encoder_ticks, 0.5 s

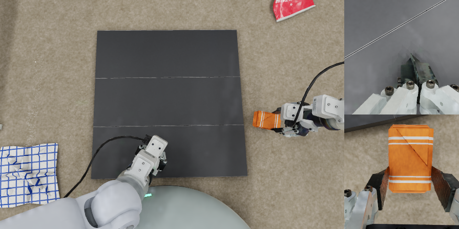R joints -40 30 -34 72 11 -7 -41, 350 -373 59, 9 30 -95, 96 -29 0, 51. L joints 40 -61 58 -86 -58 16 -36, 322 -22 31, 46 -33 -82, -59 -81 0, 0. Camera 287 -38 732, 17 -3 -99, -9 -100 2
1598,2388,1662,2871,2173,1972,1583,51,2508,1353,2711,1064,1392,2232,1644,0

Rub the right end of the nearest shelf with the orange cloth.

1598,2429,1652,2823,2160,1985,1593,10,2520,1348,2699,1076,1404,2231,1654,0
